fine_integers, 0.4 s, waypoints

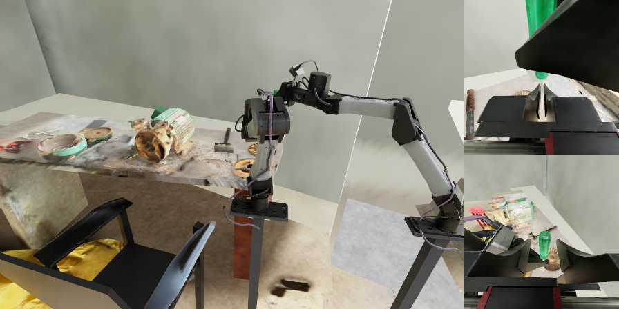R 357 287 311, 51 86 4, 86 -51 0, 60. L 359 278 214, 84 -54 6, -54 -84 3, 5. Camera -756 289 655, 86 14 -49, 16 -99 0
35737,28665,31122,-15548,-8793,-16207,6001,35939,27783,21420,18301,-5025,19265,544

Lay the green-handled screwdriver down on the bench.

32890,23943,30677,-15911,-8988,-15946,5982,37145,30410,21825,19053,-4110,19943,0
